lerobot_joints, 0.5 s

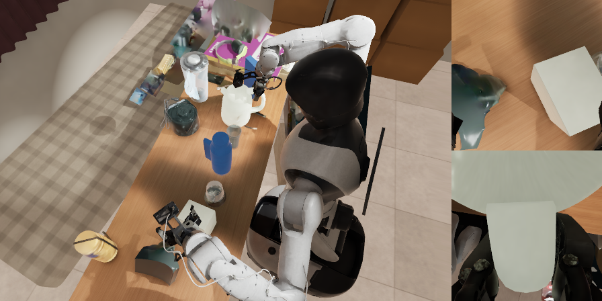R joints -89 64 106 -115 64 7 60, 350 -232 212, 12 7 -99, 33 -94 -3, 38. L joints 113 -30 -160 -117 -7 -18 -81, 355 449 278, 73 -30 -61, -38 -93 0, 120. Camera 89 596 1165, 23 -45 -86, -89 -45 0
{"right_j1.pos": -89.1, "right_j2.pos": 64.3, "right_j3.pos": 105.6, "right_j4.pos": -114.9, "right_j5.pos": 63.6, "right_j6.pos": 7.3, "right_j7.pos": 59.8, "right_grip.pos": 31, "left_j1.pos": 112.7, "left_j2.pos": -30.1, "left_j3.pos": -160.4, "left_j4.pos": -116.8, "left_j5.pos": -7.2, "left_j6.pos": -17.8, "left_j7.pos": -81.1, "left_grip.pos": 100}

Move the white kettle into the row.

{"right_j1.pos": -90.6, "right_j2.pos": 69.5, "right_j3.pos": 107.6, "right_j4.pos": -115.4, "right_j5.pos": 71.6, "right_j6.pos": 16.6, "right_j7.pos": 56.4, "right_grip.pos": 12, "left_j1.pos": 112.7, "left_j2.pos": -30.1, "left_j3.pos": -160.4, "left_j4.pos": -116.8, "left_j5.pos": -7.2, "left_j6.pos": -17.8, "left_j7.pos": -81.1, "left_grip.pos": 100}
